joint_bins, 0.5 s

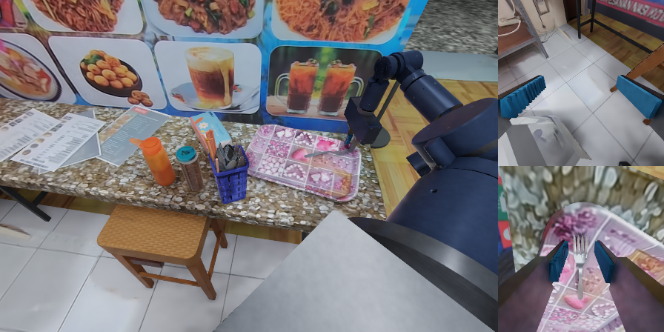R joints 119 -35 88 60 -132 98 104, 350 -759 48, 1 0 -100, -80 60 -1, 34. L joints -81 -95 98 -77 28 22 -25, 579 421 -158, 75 1 -66, -1 -100 -3, 91. Torso joints 557. Base. Head -42 50. Camera 133 -55 682, 48 -43 -76, -67 -74 -1

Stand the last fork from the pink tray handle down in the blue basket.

127 127 128 127 127 126 128 94 128 128 128 128 128 128 128 254 128 128 128 128 128 128
